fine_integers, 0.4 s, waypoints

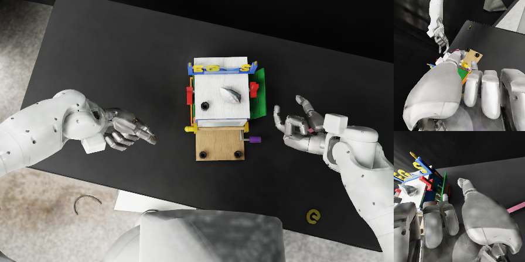R 508 -147 146, 83 53 -16, 55 -76 35, 47, tips -51 -67 200, -48 -125 200, -24 -78 96, -5 -82 91, 16 -87 80. L 319 186 151, -33 -93 -18, 13 14 -98, 26, tips -45 77 196, -44 111 196, -25 77 99, -5 79 94, 14 83 85. Camera 245 48 1012, 15 4 -99, 24 -97 0
50763,-14737,14624,-20530,-10276,-19419,4711,-5127,-6736,19955,-4807,-12466,20034,-2425,-7768,9641,-460,-8176,9124,1614,-8734,8039,31906,18611,15138,-4760,-22376,18901,2598,-4469,7710,19625,-4370,11082,19589,-2537,7683,9928,-528,7929,9401,1364,8294,8461

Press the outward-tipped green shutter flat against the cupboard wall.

51457,-14897,14966,-19960,-11638,-20070,5012,-5099,-6789,19946,-4776,-12385,20023,-2425,-7768,9641,-455,-8168,9134,1614,-8734,8038,31912,18613,15138,-4755,-22398,18895,2800,-4468,7719,19623,-4355,11034,19572,-2537,7684,9927,-528,7929,9401,1364,8295,8461
